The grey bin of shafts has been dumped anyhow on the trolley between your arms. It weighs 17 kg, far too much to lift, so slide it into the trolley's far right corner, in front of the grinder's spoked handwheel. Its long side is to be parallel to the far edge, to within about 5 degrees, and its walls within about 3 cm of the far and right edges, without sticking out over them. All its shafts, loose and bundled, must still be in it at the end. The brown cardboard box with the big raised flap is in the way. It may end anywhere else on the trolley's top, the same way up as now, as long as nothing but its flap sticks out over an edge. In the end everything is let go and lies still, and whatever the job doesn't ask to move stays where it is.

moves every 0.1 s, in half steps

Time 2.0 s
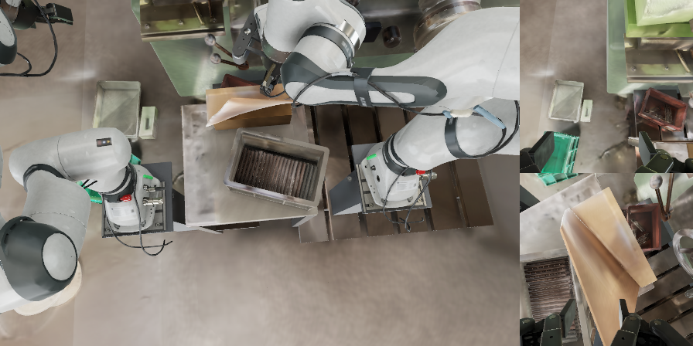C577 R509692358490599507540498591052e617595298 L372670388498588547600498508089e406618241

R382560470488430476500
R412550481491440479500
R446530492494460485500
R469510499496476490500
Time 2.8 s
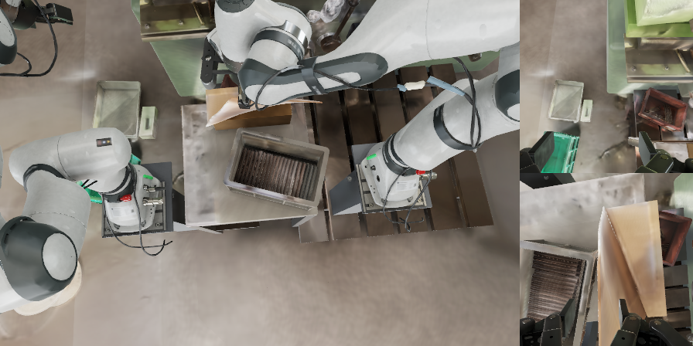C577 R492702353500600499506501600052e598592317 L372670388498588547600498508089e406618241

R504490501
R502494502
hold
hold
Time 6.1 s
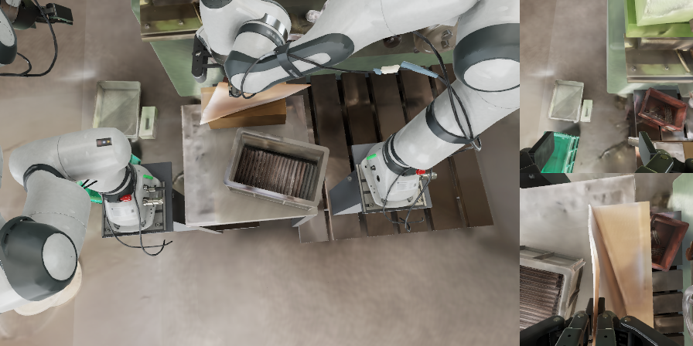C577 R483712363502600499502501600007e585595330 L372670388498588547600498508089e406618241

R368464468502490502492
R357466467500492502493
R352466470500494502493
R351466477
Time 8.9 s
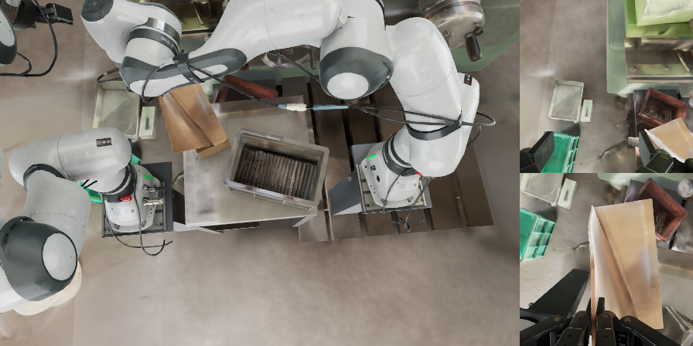C577 R427713362501600502595499531007e544627342 L372670388498588547600498508089e406618241

R543466412492554501493
R549468413494550501493
R554466417494546501493
R543472425496538499493
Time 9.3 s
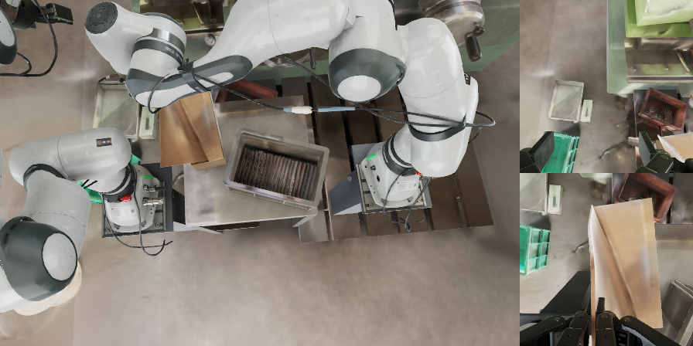C577 R430713354501600502600499509007e547622339 L372670388498588547600498508089e406618241

R534478430497530496493
R513488437500518490493
R497496444502510486493
R492500449501506482493
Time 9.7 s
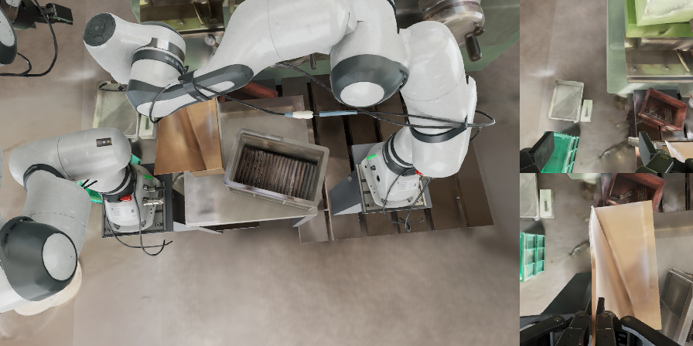C577 R432714349504600503600496499007e546622336 L372670388498588547600498508089e406618241

R485504454501504482493
R488502459500502486493
R494502464498504490493
R499500466497504492493
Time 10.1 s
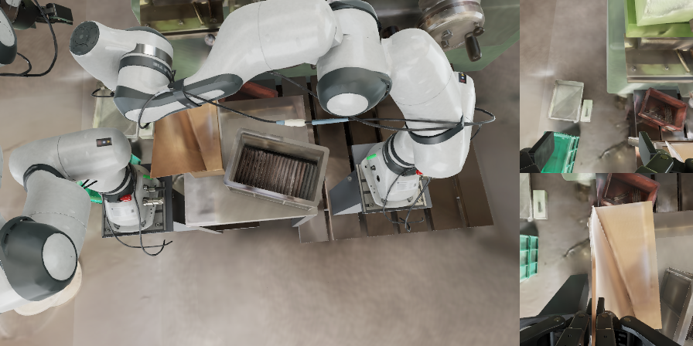C577 R429714348509599505600491499006e542627334 L372670388498588547600498508089e406618241

R503498467497504494493
R505498469497504494493
R507498469497504494493
R507498469497504494493
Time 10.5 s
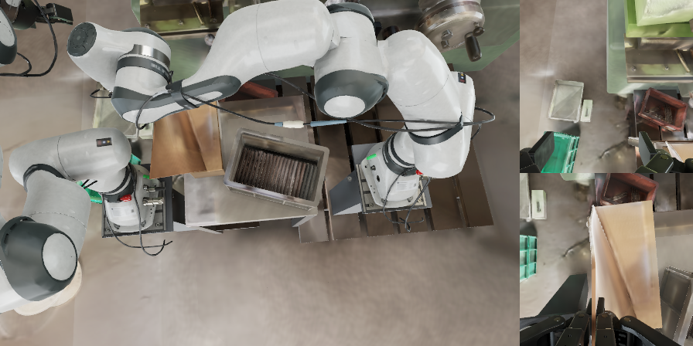C577 R429715347510599505599490499007e541629334 L372670388498588547600498508089e406618241

R508498470
R507496479
R506496487
R504496497
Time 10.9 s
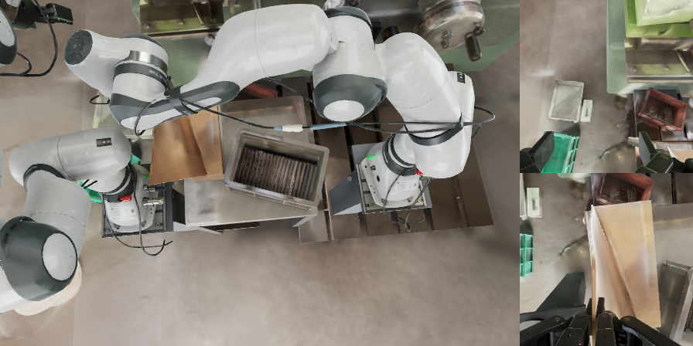C577 R430715343512599505599488498007e540629333 L372670388498588547600498508089e406618241

R503496504
R503496504
R503496504
R503496504
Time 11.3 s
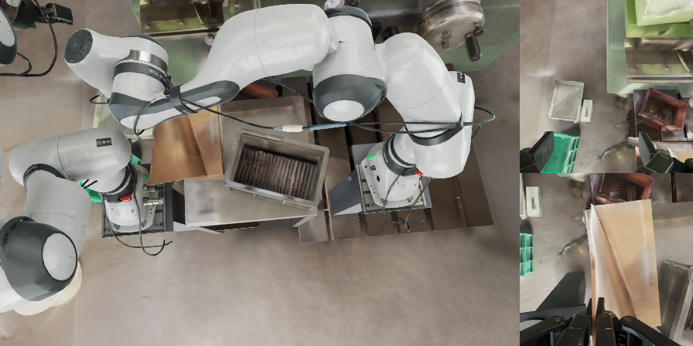C577 R430715343512599504599488497007e540629333 L372670388498588547600498508089e406618241

R503496504
R503496504
R503496504
R500484502
R496474503
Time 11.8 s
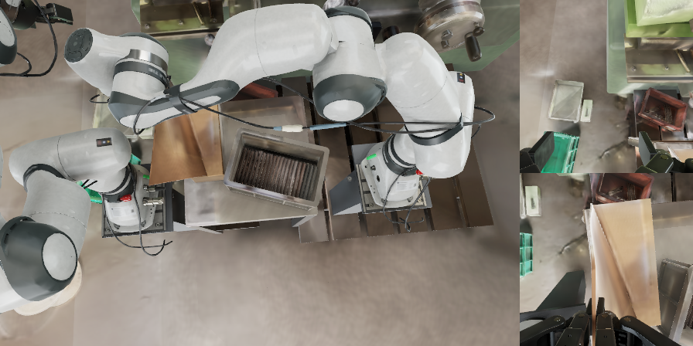C577 R430715343512599503599488497007e540629333 L372670388498588547600498508089e406618241

R490468498
R481464495
R472470492
R466478489503496506493
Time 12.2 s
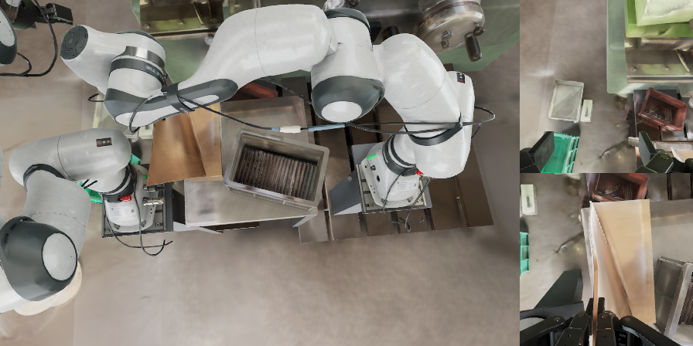C577 R430713343514599502599486496007e539631333 L372670388498588547600498508089e406618241

R464490489503496506493
R467500493503496506493
R471504498503496506493
R476508502503498506493
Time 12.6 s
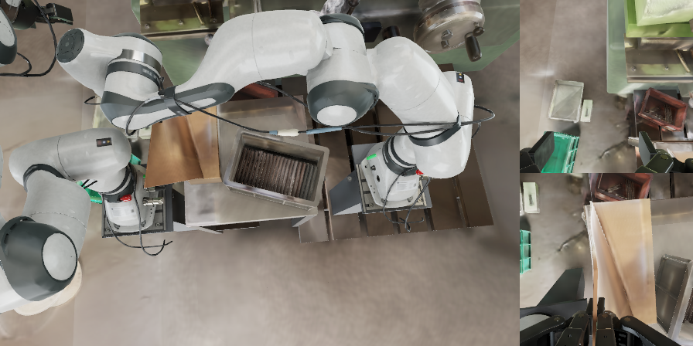C577 R428714341514599502599486497007e538633332 L372670388498588547600498508089e406618241

R480504501503498506493
R482502501503496504493
R484502500503496504493
R484502500503496504493
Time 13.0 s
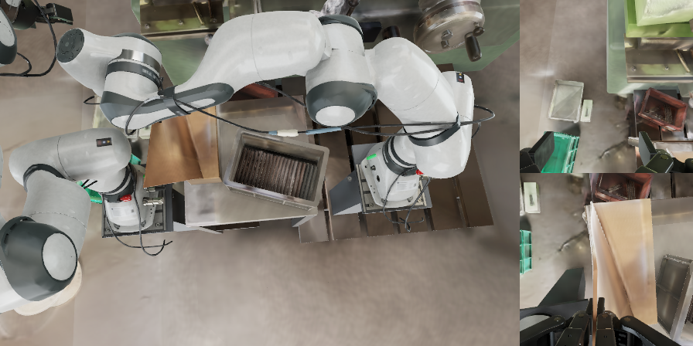C577 R427714341513599502599487497007e537634332 L372670388498588547600498508089e406618241

R486502500503496504493
R486500500505496503493
R488500500505496503493
R488500500
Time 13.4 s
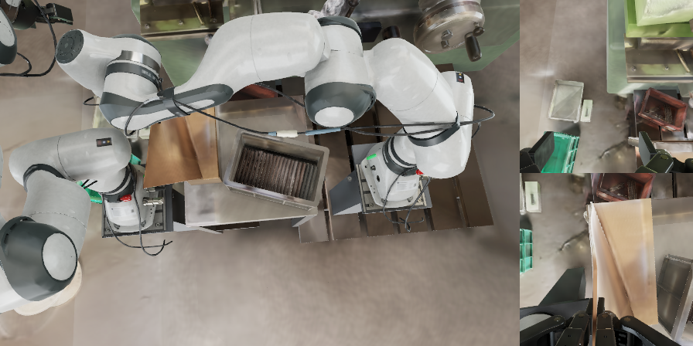C577 R427714341513599502599487498007e537634332 L372670388498588547600498508089e406618241

R490498504
R493498505
R495498509
R495498509
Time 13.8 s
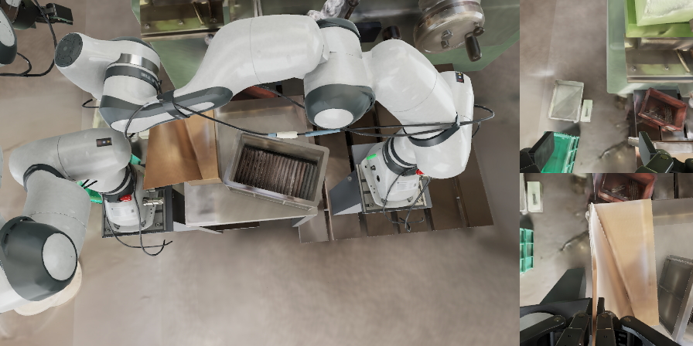C577 R426715340512599503599488499007e537635331 L372670388498588547600498508089e406618241

R497498509
R497498509
R497498509
R499498508
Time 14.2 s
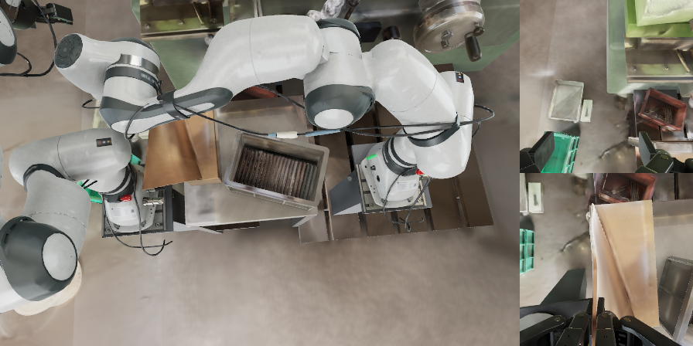C577 R426715340512599503599488499006e537635331 L372670388498588547600498508089e406618241

R495500509500502502540
R493504507500502502540
R495482505500502500540
R502468498498502498539
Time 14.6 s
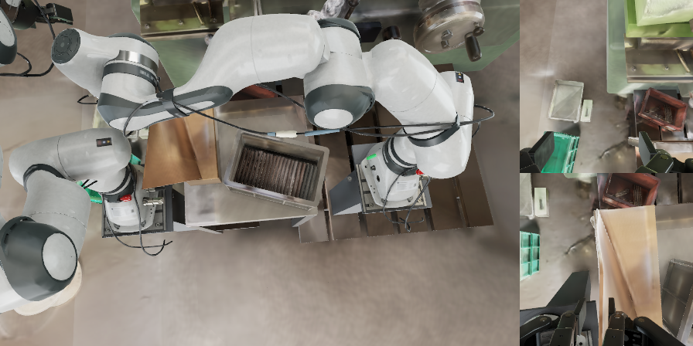C577 R424711342509599505600491498033e537634331 L372670388498588547600498508089e406618241

R518442487497502496529
R537422476497502494519
R581436451498510490509
R587460448498512488500
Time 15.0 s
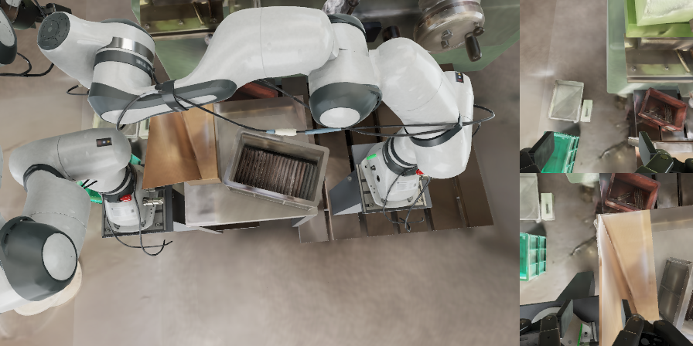C577 R424701342507600506600493497058e538632331 L372670388498588547600498508089e406618241

R628486426498518486500
R660508408498526484460
R688522394498532484460
R705528387498536484460
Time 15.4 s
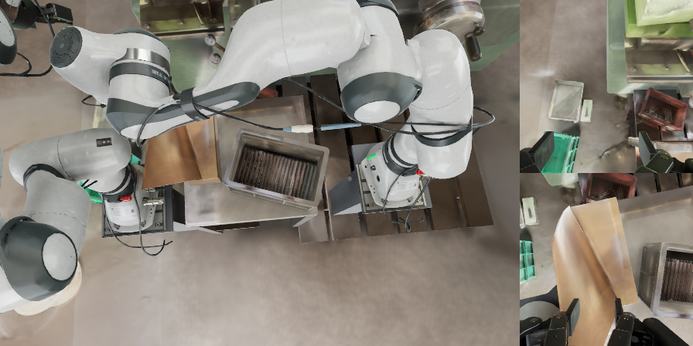C577 R440697331513599507598488484038e550616327 L372670388498588547600498508089e406618241

R715534388500538484460
R718540391500540486467
R717546396500540488478
R713552396498540488488
